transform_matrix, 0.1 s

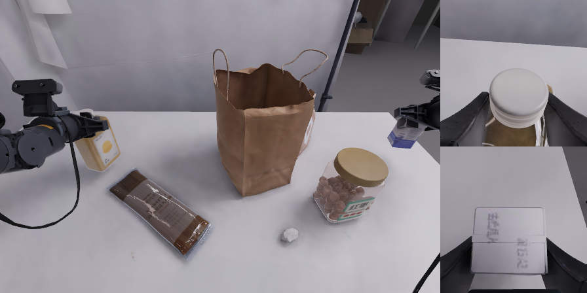R 471 -481 138, 60 -11 -79, -19 -98 -1, 50. L 425 340 180, 89 5 -45, 6 -100 1, 41. Camera 10 0 479, 74 3 -67, 3 -100 -2
right matrix: 0.779 -0.190 0.597 0.471 -0.155 -0.982 -0.109 -0.481 0.607 -0.008 -0.795 0.138; gripper: 0.050
left matrix: 0.453 0.062 0.889 0.425 0.036 -0.998 0.051 0.340 0.891 0.008 -0.455 0.180; gripper: 0.041

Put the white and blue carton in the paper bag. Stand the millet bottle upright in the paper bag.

right matrix: 0.768 -0.194 0.610 0.470 -0.157 -0.981 -0.114 -0.481 0.620 -0.009 -0.784 0.145; gripper: 0.008
left matrix: 0.384 0.069 0.921 0.428 0.030 -0.998 0.062 0.342 0.923 0.004 -0.385 0.204; gripper: 0.000
